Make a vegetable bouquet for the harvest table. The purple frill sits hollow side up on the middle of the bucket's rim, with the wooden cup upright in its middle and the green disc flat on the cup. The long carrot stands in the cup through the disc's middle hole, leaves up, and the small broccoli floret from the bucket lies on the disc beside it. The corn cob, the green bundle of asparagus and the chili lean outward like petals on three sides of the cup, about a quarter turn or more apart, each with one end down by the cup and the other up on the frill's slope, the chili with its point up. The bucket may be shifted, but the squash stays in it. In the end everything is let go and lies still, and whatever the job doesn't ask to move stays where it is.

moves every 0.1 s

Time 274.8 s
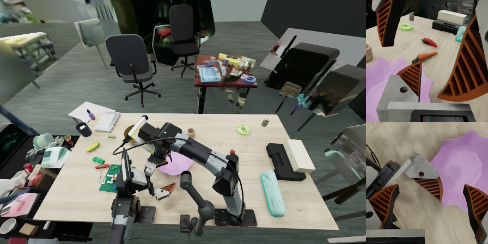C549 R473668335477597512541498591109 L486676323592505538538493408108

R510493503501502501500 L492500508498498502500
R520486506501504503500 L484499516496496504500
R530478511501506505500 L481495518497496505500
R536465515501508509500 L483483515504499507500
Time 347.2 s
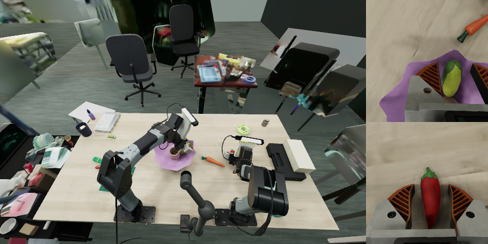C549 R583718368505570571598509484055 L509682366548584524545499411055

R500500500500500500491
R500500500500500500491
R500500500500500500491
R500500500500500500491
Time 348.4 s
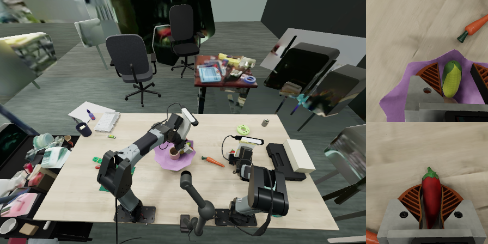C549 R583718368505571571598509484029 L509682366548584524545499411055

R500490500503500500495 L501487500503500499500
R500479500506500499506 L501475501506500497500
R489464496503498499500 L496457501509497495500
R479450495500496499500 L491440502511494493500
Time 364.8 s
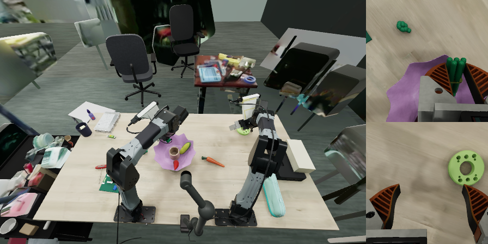C549 R595689404484587547595500532105 L473668373467584542567489573029

R524509532509493501500 L500520502506500506500
R518508524507494500500 L499511500505500505500
R517511523506494500500 L498498500505500504500
R516511524507494500500 L496490502506500502500
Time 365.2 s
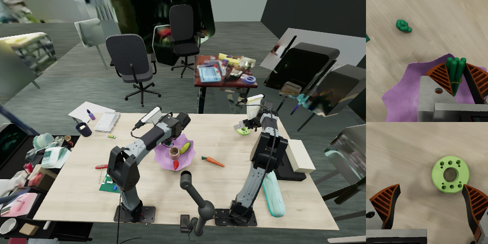C549 R604694410483585550594498534105 L474675373465583543568491573029

R515512526507494500500 L496489503505500502500
R515513520506495501500 L496490501505500502500
R508507516505495501500 L497489501505500501500
R504505514505495501500 L497490501504500501500
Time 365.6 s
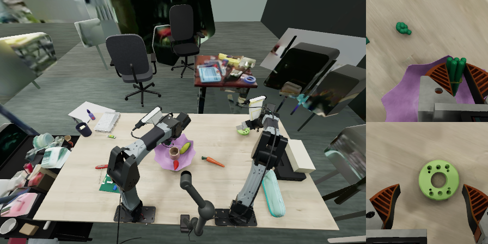C549 R610699413482584551594498535105 L474674374463582545568491573029

R501504514506495500500 L498490500503500500500
R500506513506495500500 L499493500
R500509509504496501500 L500496500
R500512506502496502500
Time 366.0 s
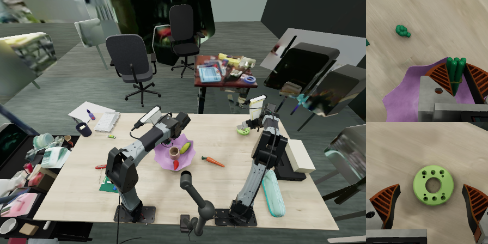C549 R612700416483582555593495537105 L473672374463581547568489573029

R499514505502496502500
R499514506502496501500
R499512506503496501500
R497511504502497502500
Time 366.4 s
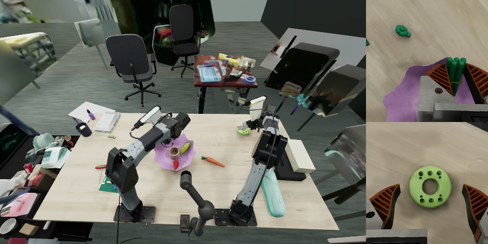C549 R613702418483581556593494537105 L473672374463581547568489573029

R496511502501497502500
R494512500500497502500
R494512500499497502500
R494511500499497502500
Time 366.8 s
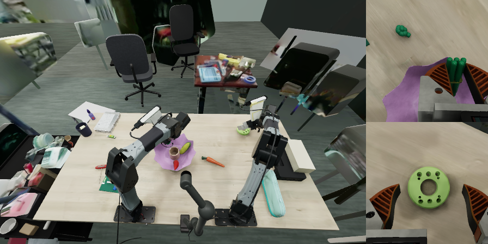C549 R614702418483581557592494537105 L473672374463581547568489573029

R494510500500497502500
R494508500500497502500
R495505500
R497502501
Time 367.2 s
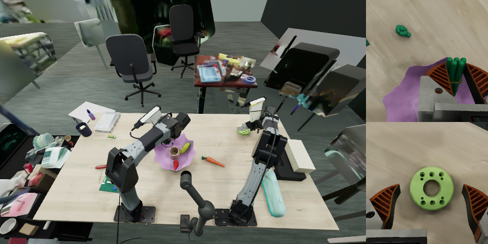C549 R612704418480580556592495540105 L473672374463580547568489573029

hold
hold
hold
hold
R502510505496500502500 L502507499497501502500
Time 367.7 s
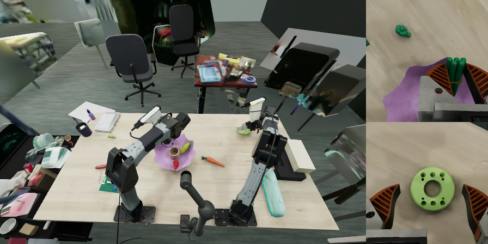C549 R612705418479581555592496540105 L473672374463581547568489573029

R505520509492500503500 L503514497495501503500
R505517510494501503500 L503514498495501503500
R505513509 L503520498493501505500
R504504507500501499500 L502524498492501506500
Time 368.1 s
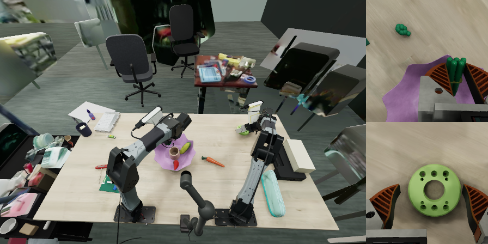C549 R612715418475584548591504540105 L474674373463581545569491572029

R504501508 L502525498491501506500
R504499508 L501519498493501504500
R504501506 L500518498495501504500
R505502505 L501518498495501503500
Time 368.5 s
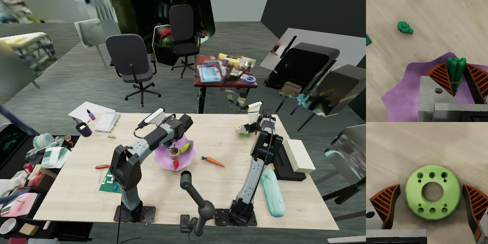C549 R613716420475584549591504540105 L475677373461581543570496572029

R505503504 L500521497494501504500
R503506502 L499522496494500505500
R501506500 L499525495494500504500
R501506498 L499526495495500504500
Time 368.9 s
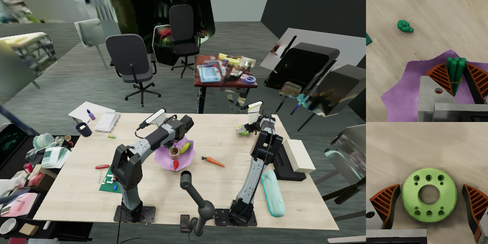C549 R614717421476583550591502540105 L475679372460582542570497571029

R501504498 L498525496495500504500
R502503499 L498521496496500503500
R502502499 L498518497496499503500
R502502499 L497517497496499503500
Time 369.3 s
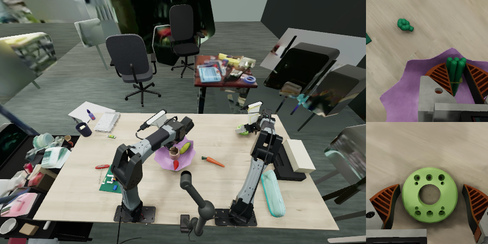C549 R613717421476583550591502540105 L476680372460582542570498571029

R502502499 L498515497496499503500
R502502499 L498516497496499503500
R502501499 L498515497496500503500
L497514497496500503500
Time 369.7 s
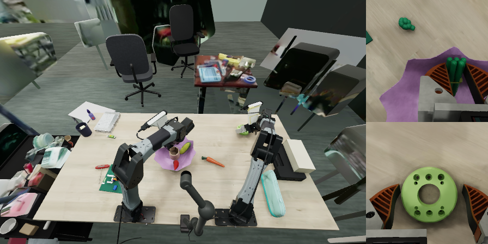C549 R614717420477584550592502540105 L475683371459582540570500571029

L498509499498500502500
L499504500
hold
hold
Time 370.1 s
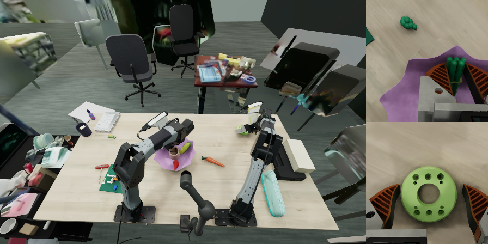C549 R614718420477584549592502540105 L475684371458582539570502571029

hold
hold
R499500500500500501495 L500499500500500500520
R499500500500500501495 L500499500500500500520
R499500500500499501491 L500499500500500500511
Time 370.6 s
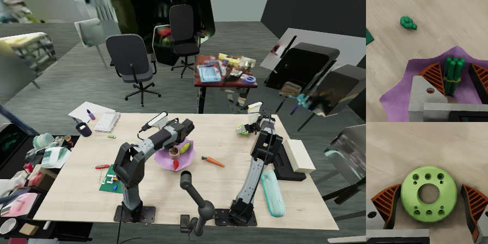C549 R614718420477584549592502539099 L475685371458582539570502571048

R499500500500499501491
R499498501500499500491
R499497502501499500491
R499497502501499500491
